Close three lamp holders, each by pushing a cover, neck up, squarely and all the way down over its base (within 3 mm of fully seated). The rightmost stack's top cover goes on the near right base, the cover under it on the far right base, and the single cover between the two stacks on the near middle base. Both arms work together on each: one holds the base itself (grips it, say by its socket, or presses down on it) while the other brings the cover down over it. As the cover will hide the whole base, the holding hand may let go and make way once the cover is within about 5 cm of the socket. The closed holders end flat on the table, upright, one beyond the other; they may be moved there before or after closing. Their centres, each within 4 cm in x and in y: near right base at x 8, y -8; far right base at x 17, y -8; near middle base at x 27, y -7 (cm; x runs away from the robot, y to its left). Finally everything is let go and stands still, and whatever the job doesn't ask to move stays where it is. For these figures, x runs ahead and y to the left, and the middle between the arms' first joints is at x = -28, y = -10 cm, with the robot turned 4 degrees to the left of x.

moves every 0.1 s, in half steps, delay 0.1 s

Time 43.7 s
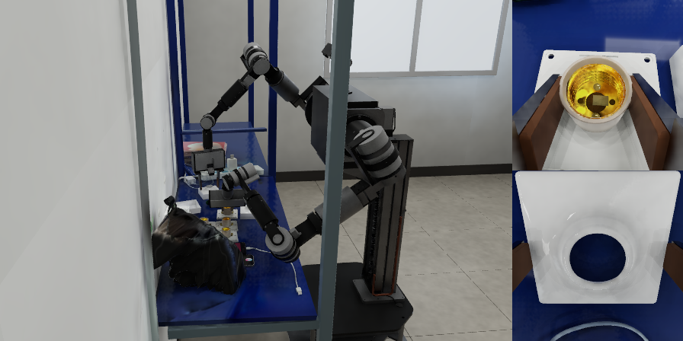C520 R448705749500600500407500462074e505567757 L471707697493568573600500510033e527689584

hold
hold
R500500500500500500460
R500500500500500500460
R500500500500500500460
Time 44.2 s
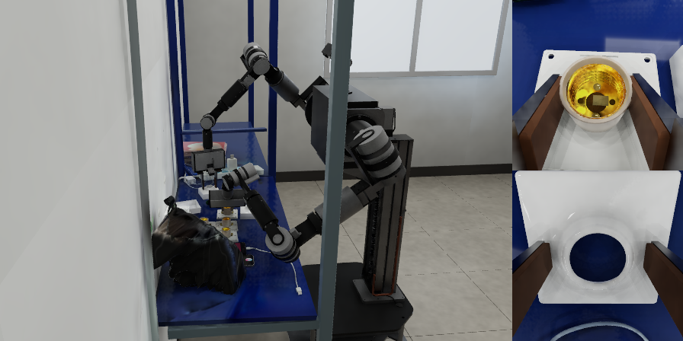C520 R448705749500600500407500462046e505567757 L471707697493568573600500510033e527689584

R500500500500500500460
R500500500500500500460
R500500500500500500460
hold
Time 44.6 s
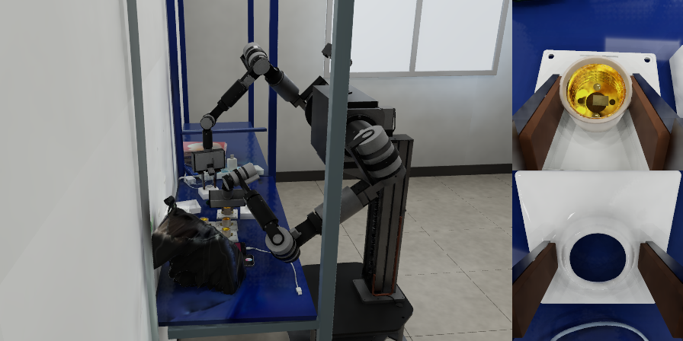C520 R449704748500600500407500463045e507564757 L471707697493568573600500510033e527689584

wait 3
R506478485500502500490e512484501
R522432452498510500490e536454504
R531400437500514502490e554434506
R524416452502510502490e546448505
R508464481e518480502
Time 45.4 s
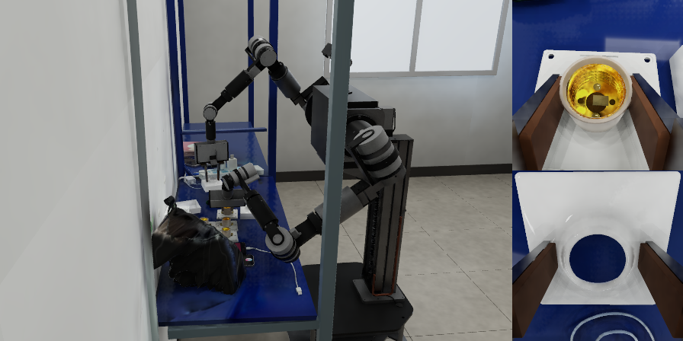C520 R454689739500600500405500470045e512558758 L471707697493568573600500510033e527689584

R500494496
hold
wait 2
R502502496e498500502
R510506485500504498490e496502502
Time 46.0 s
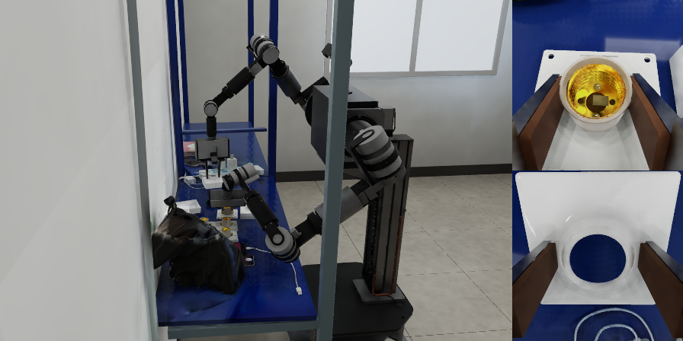C520 R454688738500600500405500470045e514556758 L471707697493568573600500510033e527689584

R520510468502506498490e494506499
R525512455502508498490e494508499
R531514445502510496490e492512499
R535514440502512498490e490512499
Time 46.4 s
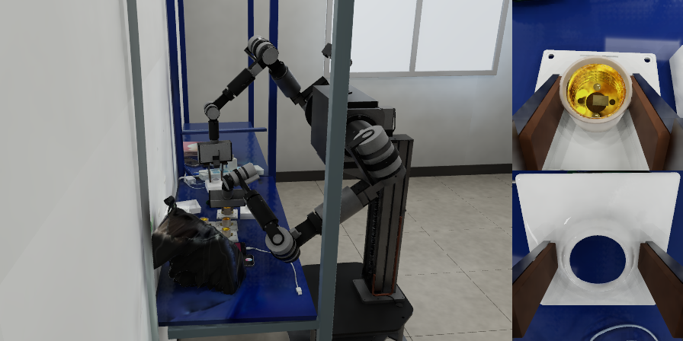C520 R459690729502600502403502477045e512557758 L471707697493568573600500510033e527689584

R536512436500514500490e492510501
R536508434498514500490e490512501
R534504435498514502490e492512501
R529500441498512502490e492512499
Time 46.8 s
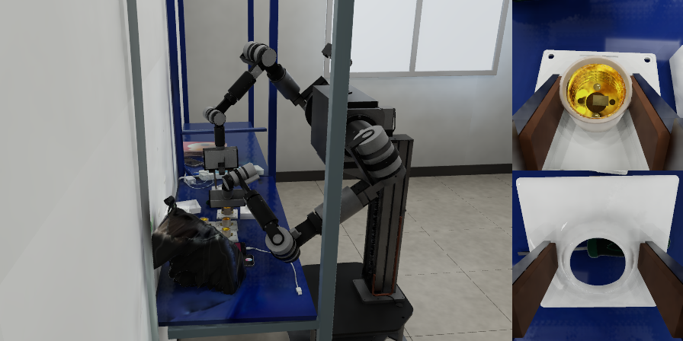C520 R468692713501600501401501490045e510560758 L471707697493568573600500510033e527689584

R524498448498510502490e492510499
R517498462498510502490e494508499
R511500477e496506500
R503500492e498504500
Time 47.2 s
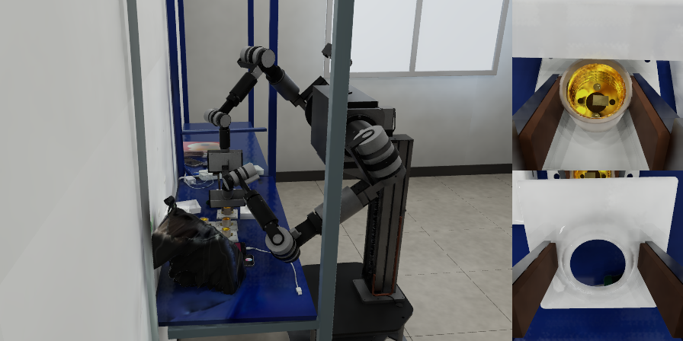C520 R471691706500600500400500495045e509561758 L471707697493568573600500510033e527689584

hold
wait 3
L500500500500500500540
L500500500500500500540
L500500500500500500529
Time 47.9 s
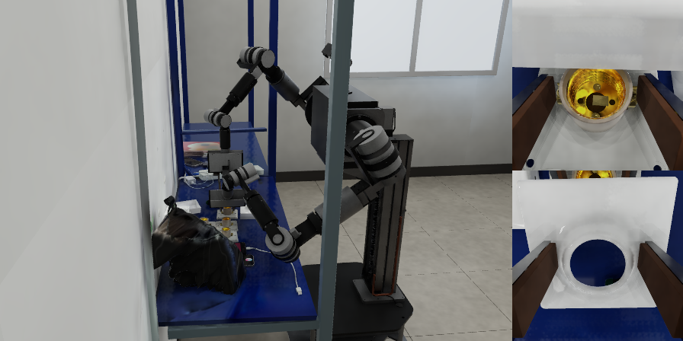C520 R470691706500600500400500495045e509562758 L471707697493568573600500510072e527689584

hold
hold
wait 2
L502482480
L504466462
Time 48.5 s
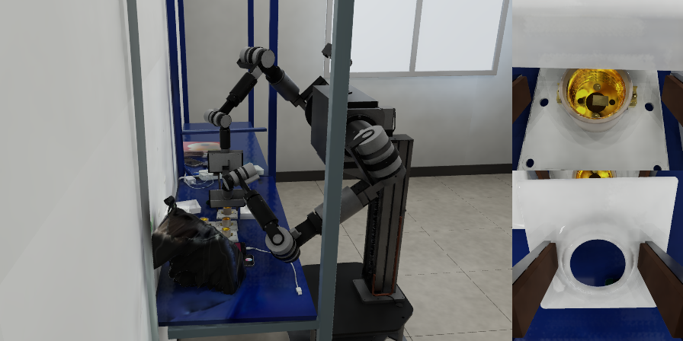C520 R470691706500600500400500495045e509562758 L472706695493569573600499510074e526689582

L502452450
L503444440
L502452450
L502462462
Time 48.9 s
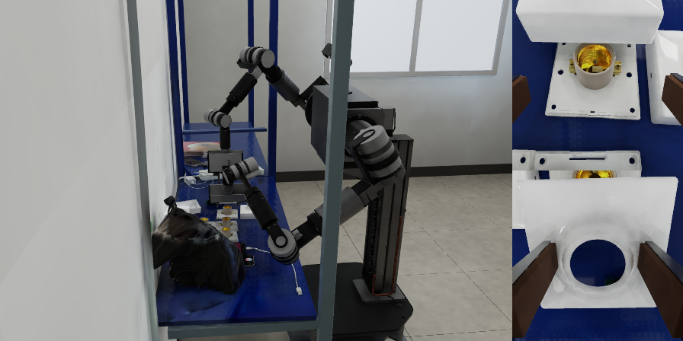C520 R470691706500600500400500495045e509562758 L473695684493569573600499510074e525686576

L500480480
L499496494
hold
hold
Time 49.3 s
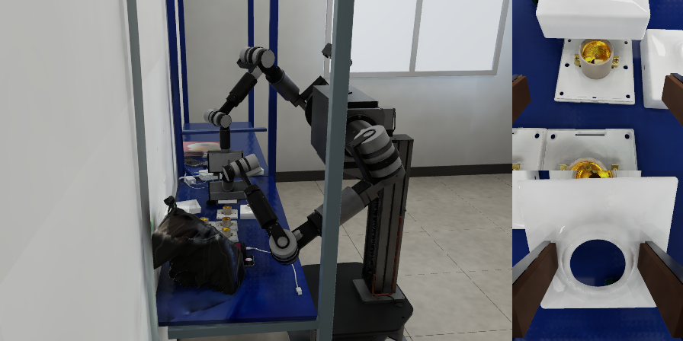C520 R471692705500600500400500495045e507565758 L473693682493568573600500510074e525685573

hold
R505514478e484520498
R509538439498504500490e458560497
R508542432496506498490e454568497
R506522468e478534499
R503504494
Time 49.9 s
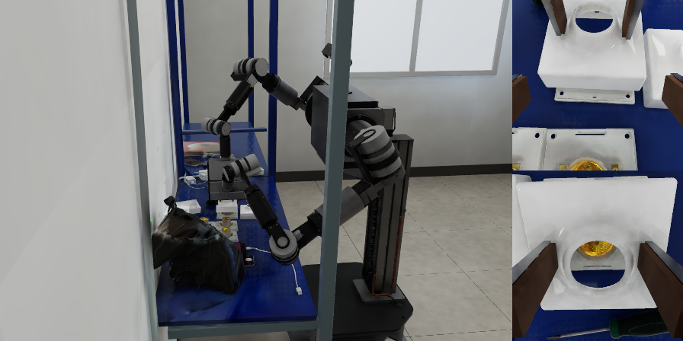C520 R472698696501600498400501498045e502572758 L473693682493568573600500510074e525685573

hold
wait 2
R500508500e496504502
R500524498e490516499
R500526498e490518499
